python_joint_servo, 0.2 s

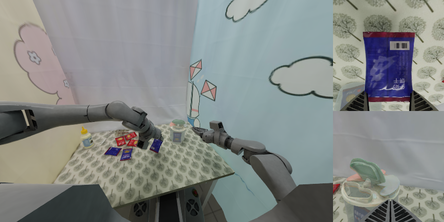R joints -104 -17 15 -135 12 -42 33, 303 -184 177, 84 46 -29, 48 -88 0, 0. L joints 10 62 88 -133 63 -33 -58, 261 65 122, 55 -24 -80, 45 89 4, 56. Base. Camera -239 28 588, 89 -2 -45, -1 -100 2
right.servo_j([-1.815, -0.290, 0.263, -2.351, 0.218, -0.727, 0.579])
right.gripper.move(0.000)
left.servo_j([0.181, 1.078, 1.539, -2.330, 1.098, -0.568, -1.011])
left.gripper.move(0.056)
base.move(0.000, 0.000, 0.000)

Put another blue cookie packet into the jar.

left.servo_j([0.280, 1.085, 1.543, -2.454, 1.364, -0.384, -1.059])
left.gripper.move(0.055)
